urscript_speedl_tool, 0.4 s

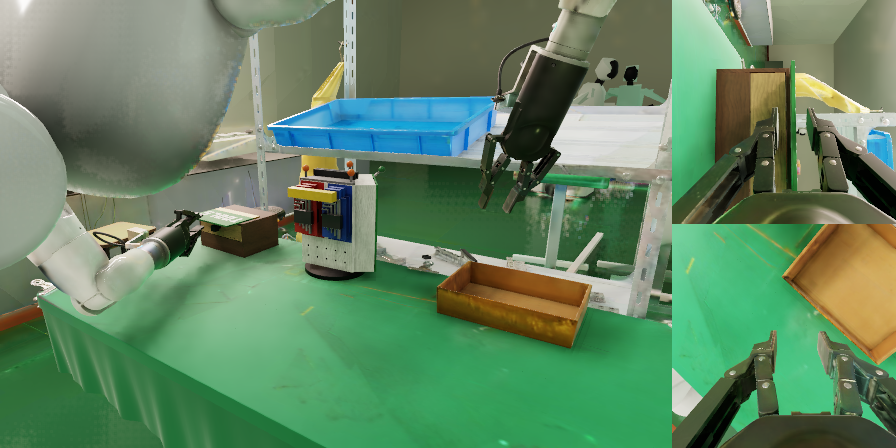R 265 182 739, -23 95 23, 97 20 13, 39. L -358 329 1144, 11 -1 99, -1 -100 -1, 27. Camera 422, 0 28 96, 100 0 0

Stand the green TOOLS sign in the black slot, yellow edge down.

speedl(in_tool([0.000, 0.000, 0.000, 0.00, 0.00, 0.00]), a=5) # right
rq_move(148) # right
speedl(in_tool([0.000, 0.000, 0.025, 0.00, 0.00, 0.00]), a=5) # left
rq_move(180) # left
